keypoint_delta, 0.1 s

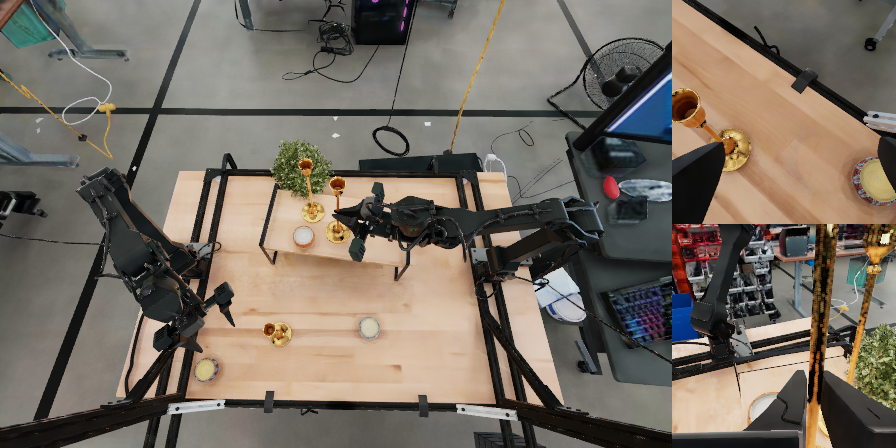R 2 613 304, -91 25 35, 36 -1 93, 6. L -277 717 49, 44 72 -53, -77 0 -64, 79. Camera 928, 0 91 42, 100 0 0

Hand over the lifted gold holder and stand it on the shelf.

R501502518509500526508500512 L500500500497500497504501503
